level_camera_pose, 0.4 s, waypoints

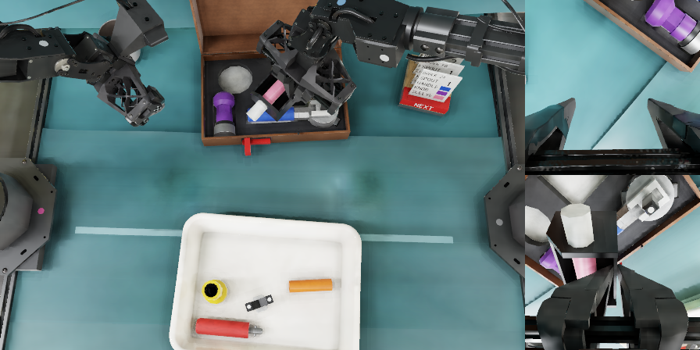R 39 668 345, -14 99 1, 73 12 -67, 3. L -208 692 367, 30 92 24, 61 1 -79, 69. Camera 792, -2 95 30, 100 2 0
R510667336486599501573512433003 L448673342530592524561501421069

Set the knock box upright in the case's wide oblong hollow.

R515670348472596509524516404000 L444670350526591532512530405068
